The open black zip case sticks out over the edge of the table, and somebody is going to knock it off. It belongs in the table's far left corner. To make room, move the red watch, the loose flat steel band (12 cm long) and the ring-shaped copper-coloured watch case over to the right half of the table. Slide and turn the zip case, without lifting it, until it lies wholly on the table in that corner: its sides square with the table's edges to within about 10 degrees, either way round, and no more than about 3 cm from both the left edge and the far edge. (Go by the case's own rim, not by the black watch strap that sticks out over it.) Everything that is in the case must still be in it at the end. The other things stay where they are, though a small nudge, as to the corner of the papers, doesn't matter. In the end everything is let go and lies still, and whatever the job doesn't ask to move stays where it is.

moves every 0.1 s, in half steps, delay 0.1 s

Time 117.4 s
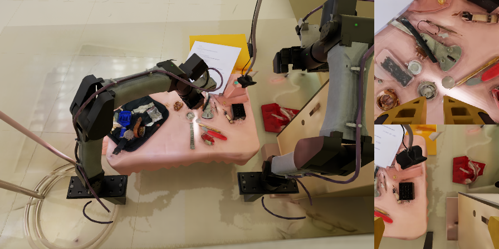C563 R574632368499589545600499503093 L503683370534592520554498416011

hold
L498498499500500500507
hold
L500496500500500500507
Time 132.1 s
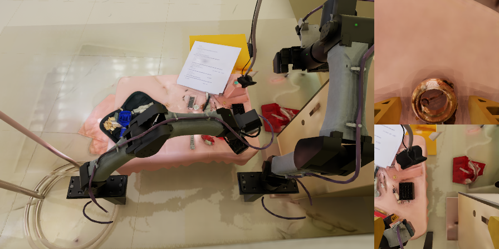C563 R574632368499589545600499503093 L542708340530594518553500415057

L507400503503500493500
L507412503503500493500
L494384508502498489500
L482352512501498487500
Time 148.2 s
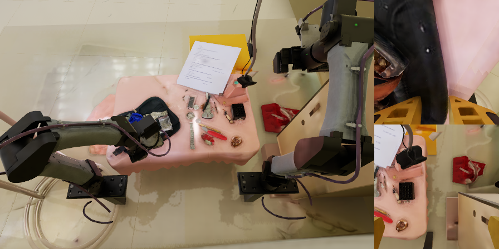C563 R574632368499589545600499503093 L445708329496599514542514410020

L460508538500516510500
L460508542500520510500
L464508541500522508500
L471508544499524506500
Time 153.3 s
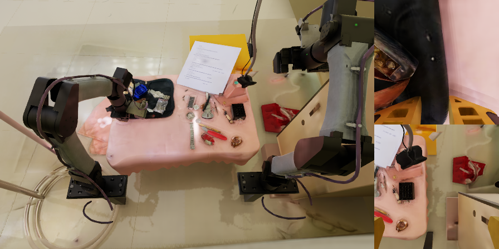C563 R574632368499589545600499503093 L427708370496599511488511401020

L519506537506504488500
L520506534506504488500
L520506532506504488500
L520508532506504488500
L520508534506504488500
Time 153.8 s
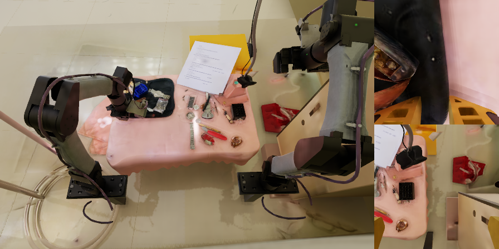C563 R574632368499589545600499503093 L427708372496599511487511401020

L519508530506502488500
L518508527506502488500
L518508527506502490500
L518508527506502490500
L518508525506502490500
L518508525506502490500
L510494506506502490500
L499482486506502490500
L500450484506502490500
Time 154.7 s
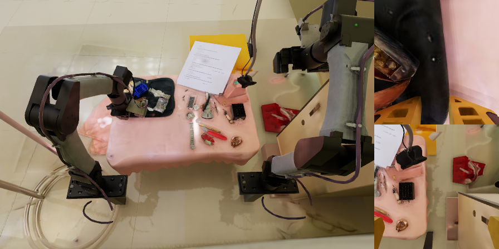C563 R574632368499589545600499503093 L427708372497599512487511402020

L500418482504502491500
L498392476500494490504
L492380465493488489500
L469386437488460482526
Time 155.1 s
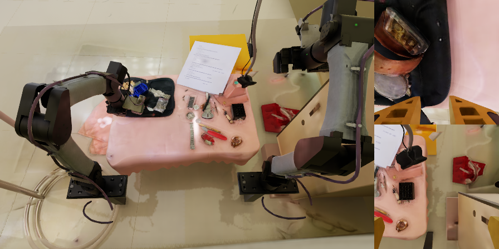C563 R574632368499589545600499503093 L426698373499598518488518402022

L450398409482434477524
L436410385477414472535
L437416377474406469524
L442420376472404468535
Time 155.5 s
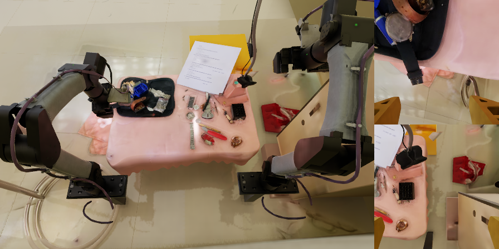C563 R574632368499589545600499503093 L418683367501598519514518403058

L446418375471404466524
L474438407477432472512
L502460436483462479500
L523482460486486485500
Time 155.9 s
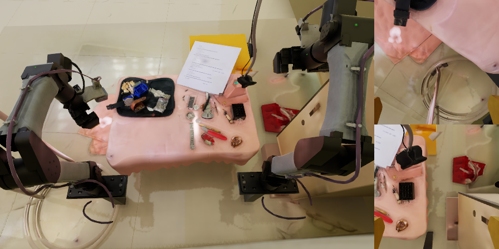C563 R574632368499589545600499503093 L404672352505599513561507421093

L524488472489492486500
L520486479493496489500
L519486483495496489500
L515488486496498493500
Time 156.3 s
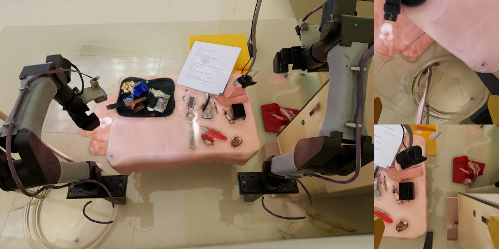C563 R574632368499589545600499503093 L405671349508599509564502423093

L512490491
L507492494
L503494497
hold
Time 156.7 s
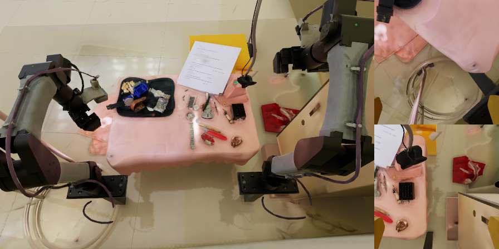C563 R574632368499589545600499503093 L407670348511599507565498424093

hold
hold
hold
hold
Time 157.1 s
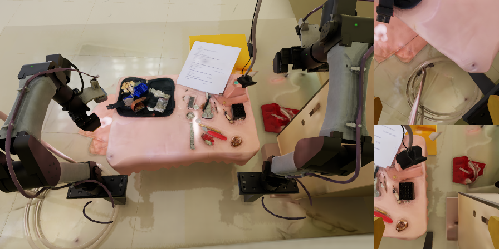C563 R574632368499589545600499503093 L407670347511599508565499424093

hold
hold
hold
hold
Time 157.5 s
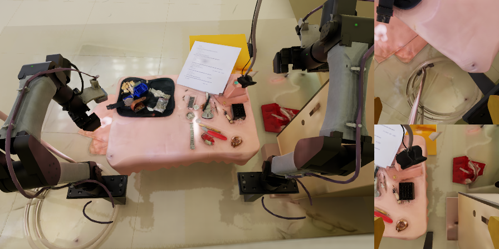C563 R574632368499589545600499503093 L407670347511599508565499424093

hold
hold
hold
hold
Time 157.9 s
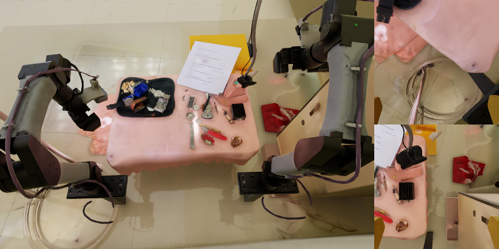C563 R574632368499589545600499503093 L407670347511599508565499424093

hold
hold
hold
hold
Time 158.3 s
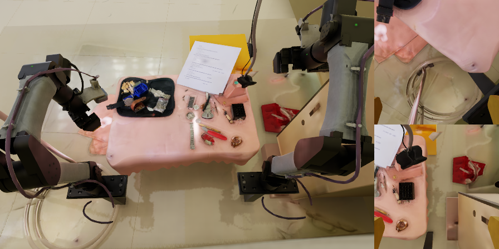C563 R574632368499589545600499503093 L407670347511599508565499424093

done
